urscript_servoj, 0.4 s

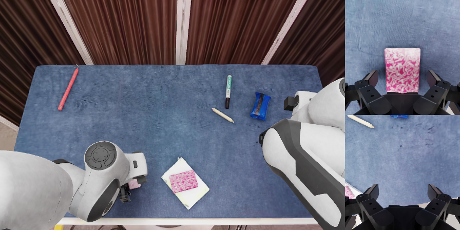R joints -7 -20 -2 -155 -1 135 -43, 382 -309 202, 0 0 -100, -18 -98 0, 85. L joints -3 8 -10 -167 11 173 7, 314 157 18, -1 0 -100, -97 -25 1, 84. Camera 181 -1 884, 40 0 -91, 1 -100 1
servoj([-0.1168, -0.3435, -0.0337, -2.7041, -0.0115, 2.3571, -0.7477]) # right
rq_move(0) # right
servoj([-0.0540, 0.1383, -0.1779, -2.9068, 0.1887, 3.0277, 0.1160]) # left
rq_move(2) # left

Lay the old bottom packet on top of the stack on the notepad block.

servoj([-0.0735, 0.1404, -0.1586, -2.9093, 0.2139, 3.0443, 0.0747]) # left
rq_move(1) # left
